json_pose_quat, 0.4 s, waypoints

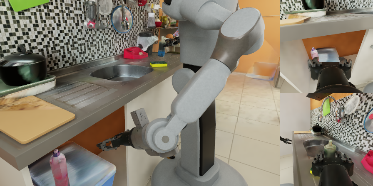R 403 -168 142, 30 92 -23, 95 -29 11, 49. L 19 582 -133, 87 13 -47, 10 -99 -8, 88. Camera -511 885 304, 69 -62 -37, -67 -74 0
{"right": {"position": [0.403, -0.168, 0.142], "rotation": [0.334, -0.608, -0.495, -0.522], "gripper": 0.049}, "left": {"position": [0.019, 0.582, -0.133], "rotation": [0.060, -0.858, -0.024, -0.510], "gripper": 0.088}}

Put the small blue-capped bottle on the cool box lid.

{"right": {"position": [0.339, -0.019, 0.146], "rotation": [0.361, -0.542, -0.564, -0.508], "gripper": 0.006}, "left": {"position": [-0.006, 0.521, -0.013], "rotation": [0.003, -0.846, 0.135, -0.516]}}
